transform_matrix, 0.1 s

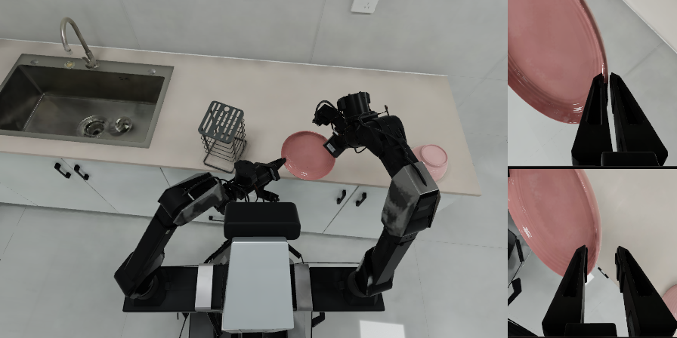R 361 -223 258, 50 14 -86, 66 -70 27, 21. L 363 -94 135, 63 -76 -14, 49 53 -69, 4. Camera -134 22 988, 48 -2 -88, -1 -100 2
right matrix: 0.567 0.657 0.497 0.361 0.696 -0.705 0.139 -0.223 0.441 0.267 -0.857 0.258; gripper: 0.021
left matrix: -0.602 0.489 0.631 0.363 -0.365 0.534 -0.762 -0.094 -0.710 -0.689 -0.143 0.135; gripper: 0.004

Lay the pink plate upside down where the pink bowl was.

right matrix: 0.568 0.646 0.510 0.363 0.692 -0.710 0.128 -0.222 0.445 0.280 -0.851 0.247; gripper: 0.020
left matrix: -0.595 0.492 0.636 0.364 -0.374 0.530 -0.761 -0.093 -0.711 -0.691 -0.132 0.138; gripper: 0.000
